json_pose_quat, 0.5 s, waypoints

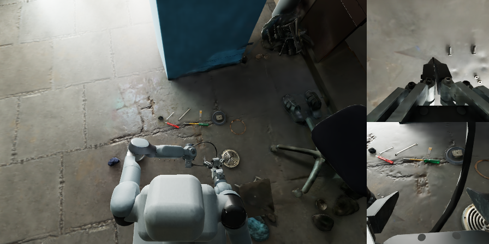R 296 -216 228, 80 11 -59, 14 -99 2, 101. L 293 -56 27, 1 0 -100, 5 100 0, 3. Camera 77 -24 1554, 33 0 -94, 0 -100 0
{"right": {"position": [0.296, -0.216, 0.228], "rotation": [0.024, -0.888, -0.069, -0.454], "gripper": 0.101}, "left": {"position": [0.293, -0.056, 0.027], "rotation": [0.004, 0.025, 1.000, 0.002], "gripper": 0.003}}

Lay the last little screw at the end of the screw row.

{"left": {"position": [0.287, -0.067, 0.017], "rotation": [0.002, -0.002, 1.000, 0.003], "gripper": 0.000}}
